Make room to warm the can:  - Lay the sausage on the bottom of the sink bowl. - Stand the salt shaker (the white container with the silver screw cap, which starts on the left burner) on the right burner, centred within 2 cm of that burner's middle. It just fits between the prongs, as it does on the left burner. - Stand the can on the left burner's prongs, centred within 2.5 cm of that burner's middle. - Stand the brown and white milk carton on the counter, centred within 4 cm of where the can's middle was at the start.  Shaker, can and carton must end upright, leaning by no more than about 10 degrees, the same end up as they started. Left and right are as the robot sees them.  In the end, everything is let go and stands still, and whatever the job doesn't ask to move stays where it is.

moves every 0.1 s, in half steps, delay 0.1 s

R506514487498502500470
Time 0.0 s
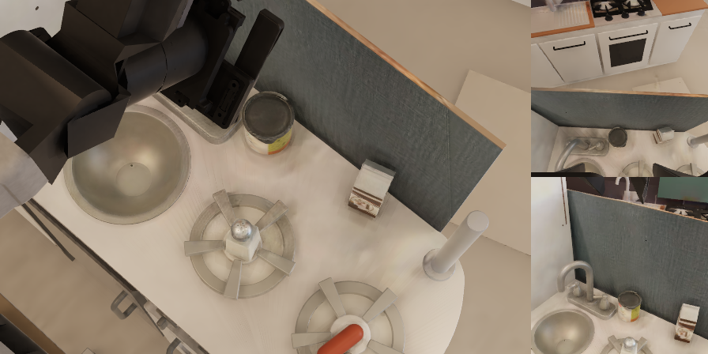C570 R496678344546566559579500439074

R511526476498504502470
R522556456495508505484
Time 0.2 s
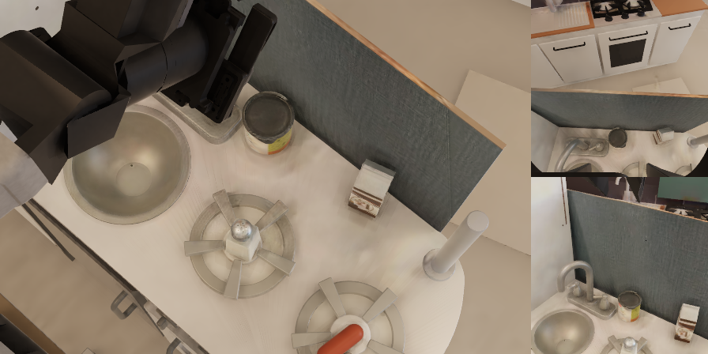C570 R497677343547565560578500438038

R528592439489508510506
R535638424479510519500
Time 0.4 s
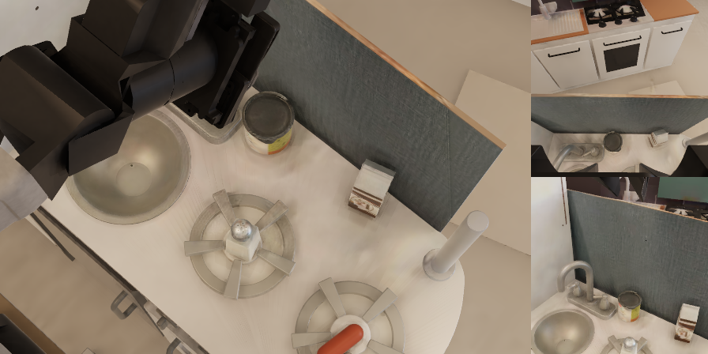C570 R501680339550564558575500434045

R538664418474512528500
R540668413474514530500
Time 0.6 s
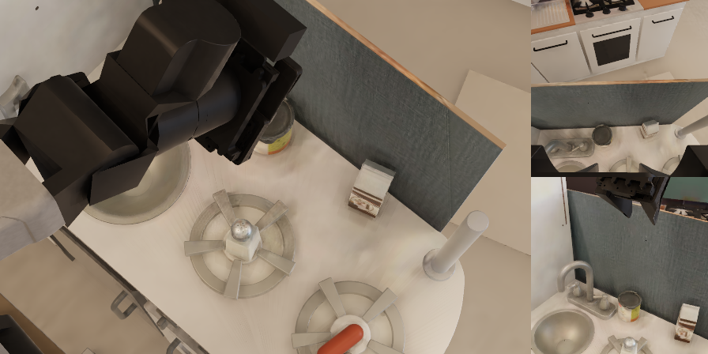C570 R506689332551569552571500430044

R537668410474514532500
R533660408478514529500
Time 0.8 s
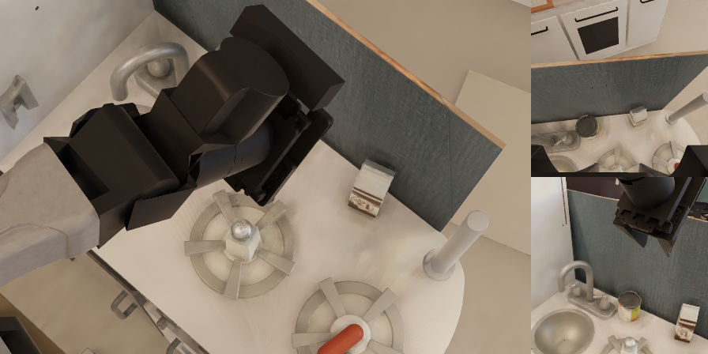C570 R511701325550575544566500425044

R533654408480512527500
R529654407483508525500
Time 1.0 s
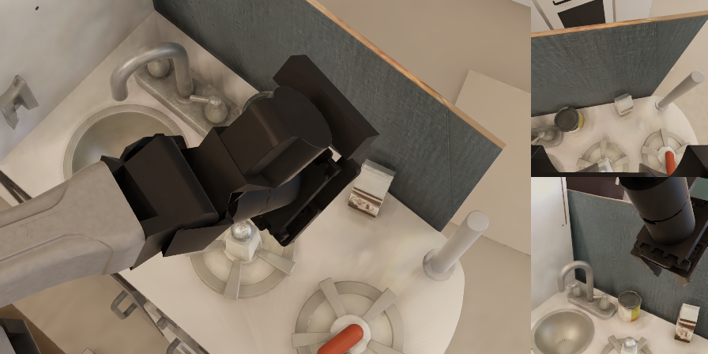C570 R515708320549578540562500422044

R525656407487504522500
R523652408490498518500
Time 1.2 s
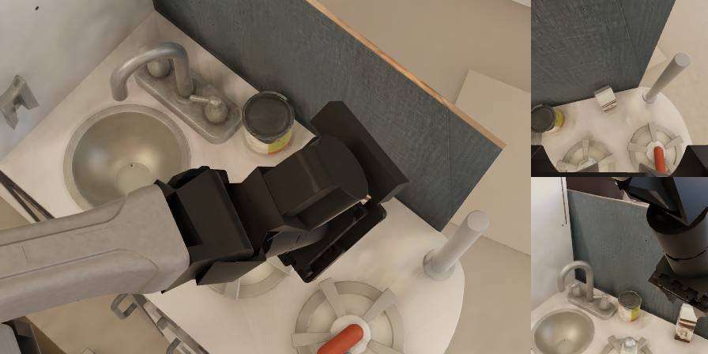C570 R522720311549580534557499418044

R522646412494492515500
R513638421496490515500
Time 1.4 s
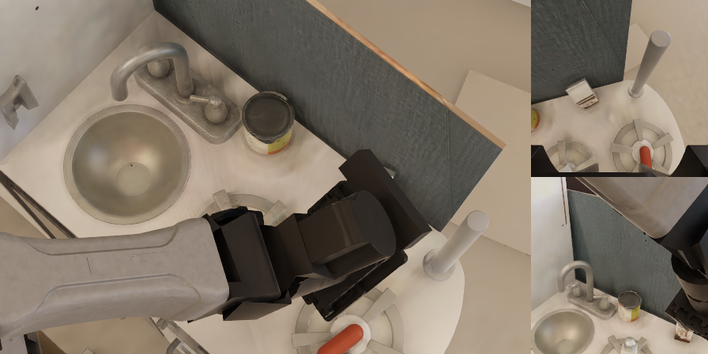C570 R528730303550581532556498417044

R504632433498488514500
R488618457498486514500
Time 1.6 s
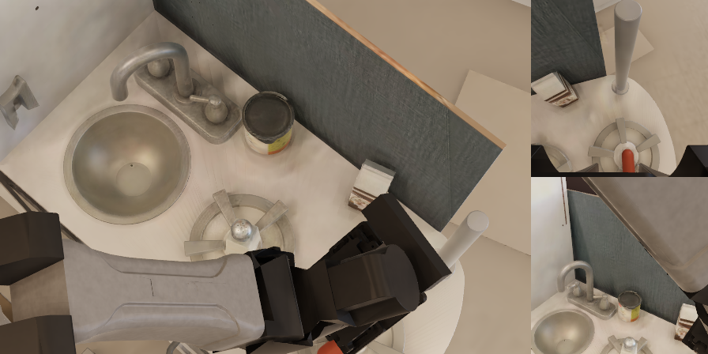C570 R533739297550581531556498417044

R476606475500486514500
R471578492500488512500
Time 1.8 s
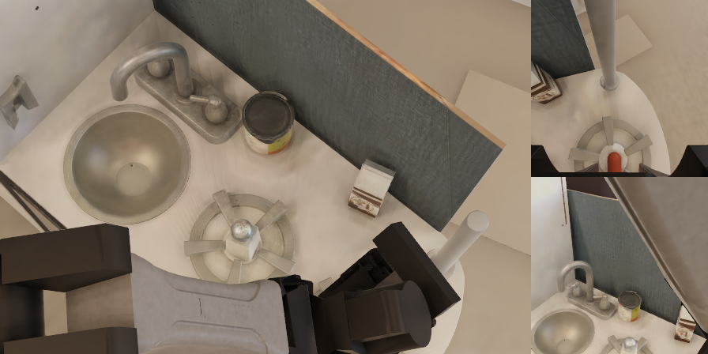C570 R535745294549581532558497418044

R469558498501490510500
R467542499501494510500
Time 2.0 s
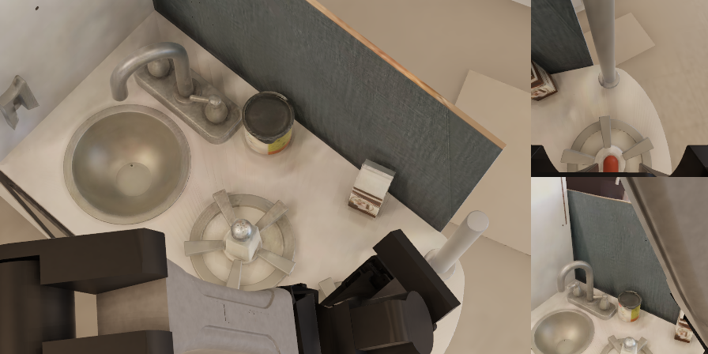C570 R535748294549581533559497420044

R463536497502496512500
R459538496500496514500
